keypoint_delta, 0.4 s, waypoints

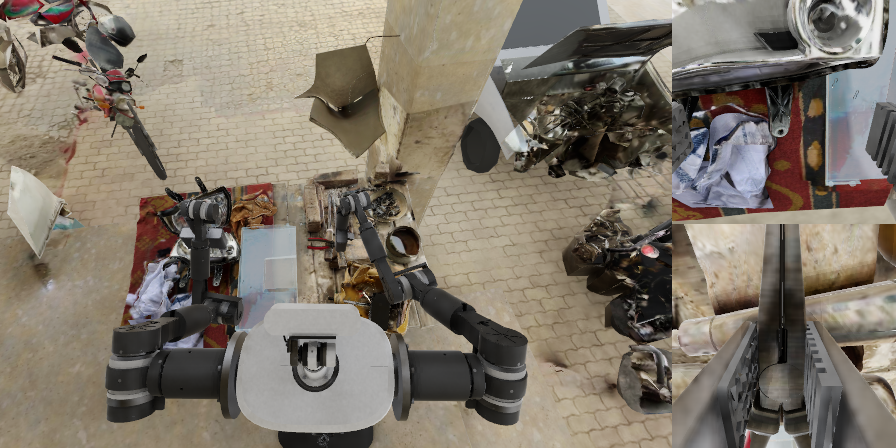R 31 1267 681, -4 100 -2, -1 -2 -100, 18. L -460 1167 590, -2 100 -3, 100 2 -2, 80. Camera 1383, 1 85 52, 100 -1 0

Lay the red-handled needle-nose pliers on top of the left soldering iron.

R504504500502500514502500487
